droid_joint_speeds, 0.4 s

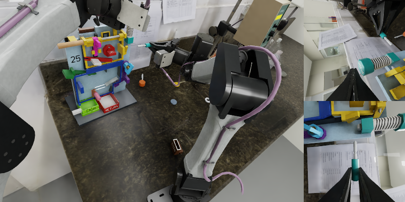R joints -28 106 60 40 -68 -90, 466 -304 253, 77 64 -4, 9 -5 99, 12. L joints -39 127 139 -32 13 95, 466 -197 384, 57 -75 -34, -21 27 -94, 0. Camera -34 6 597, 54 -41 -74, -41 -89 20

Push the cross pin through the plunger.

[0.07, 0.08, 0.02, 0.13, 0.10, 0.04, 1.00, 0.00, 0.00, -0.01, 0.02, -0.01, 0.00, 1.00]
